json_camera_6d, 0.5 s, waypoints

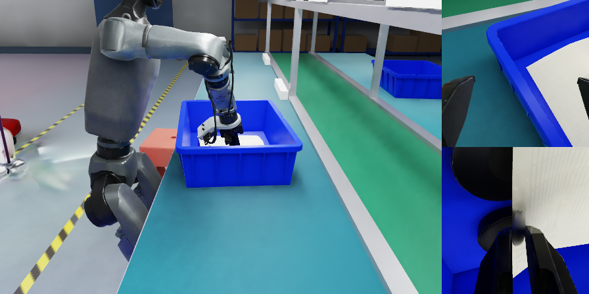R 44 7 1039, 21 76 61, -4 -62 79, 8. L 21 -266 1327, 74 65 -20, -45 25 -86, 80. Camera 467, 0 -93 -38
{"right": {"position": [0.044, 0.007, 1.039], "rotation": [-0.976, 0.192, 0.103, -0.038, -0.615, 0.787], "gripper": 0.008}, "left": {"position": [0.021, -0.266, 1.327], "rotation": [0.502, -0.722, -0.476, -0.454, 0.248, -0.856], "gripper": 0.080}}

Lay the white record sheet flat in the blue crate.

{"right": {"position": [0.042, 0.007, 1.039], "rotation": [-0.977, 0.192, 0.096, -0.043, -0.614, 0.788], "gripper": 0.026}, "left": {"position": [0.022, -0.267, 1.326], "rotation": [0.504, -0.723, -0.472, -0.450, 0.247, -0.858], "gripper": 0.080}}
